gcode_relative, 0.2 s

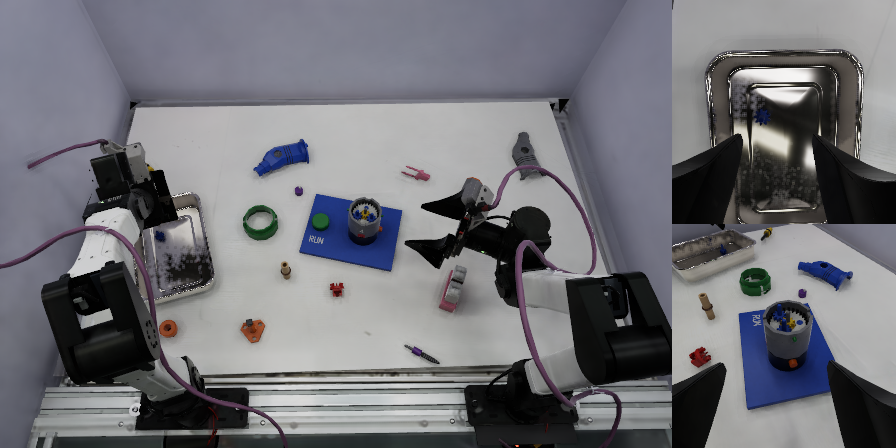R 307 -127 158, 43 90 -1, 90 -43 0, 85. L 368 414 101, 64 14 -76, 27 -96 5, 59. Camera -155 47 969, 50 -1 -87, -1 -100 1

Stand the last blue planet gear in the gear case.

T1 G91 G1 X0.0 Y0.0 Z0.0 A0.0 B0.0 C0.0 S86.1
T2 G91 G1 X0.2 Y5.4 Z-0.9 A0.0 B-0.2 C1.0 S58.7
